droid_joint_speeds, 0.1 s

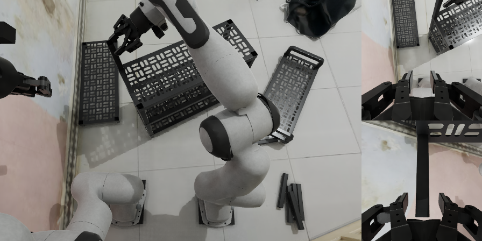R joints -8 13 33 -86 53 91 38, 474 192 535, -41 77 -49, -88 -47 0, 50. L joints -3 -45 7 -86 5 57 -40, 180 279 747, 28 0 -96, 1 -100 0, 30. Camera -50 -39 1190, 35 0 -94, 1 -100 1

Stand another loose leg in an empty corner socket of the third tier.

[0.00, 0.00, 0.00, 0.00, 0.00, 0.00, 0.00, 0.41, 0.00, 0.00, 0.00, 0.00, 0.00, 0.00, 0.00, 0.65]
